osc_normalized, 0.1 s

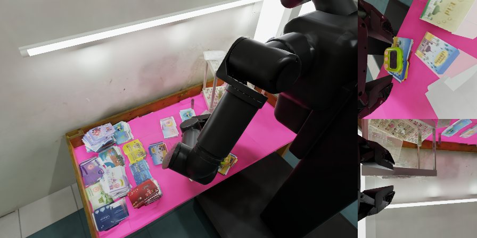R 279 -217 296, 96 27 0, 0 0 100, 43. L 130 120 30, -38 -32 -87, 64 -77 0, 82. Camera -261 588 919, 59 -34 -73, -50 -86 0

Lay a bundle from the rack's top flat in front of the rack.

[0.000, 0.000, 0.000, 0.000, 0.000, 0.000, -0.01, 0.016, 0.015, 0.051, 0.000, 0.000, 0.000, -1.00]
